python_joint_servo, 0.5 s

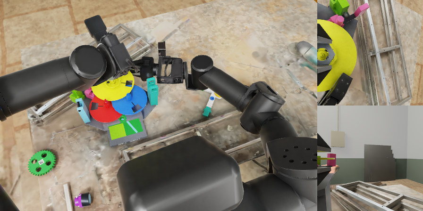R joints -52 -30 52 -60 -136 45 8, 596 -27 200, 42 91 -3, 0 -3 -100, 24. L joints 68 158 71 -97 163 0 75, 539 22 265, 50 11 -86, 20 -98 0, 35. Camera 12 44 877, 48 -18 -86, -35 -94 0
right.servo_j([-0.915, -0.523, 0.904, -1.053, -2.372, 0.779, 0.145])
right.gripper.move(0.024)
left.servo_j([1.190, 2.763, 1.236, -1.693, 2.843, -0.007, 1.312])
left.gripper.move(0.035)

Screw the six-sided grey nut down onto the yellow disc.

right.servo_j([-0.915, -0.523, 0.904, -1.050, -2.372, 0.779, 0.150])
right.gripper.move(0.014)
left.gripper.move(0.000)
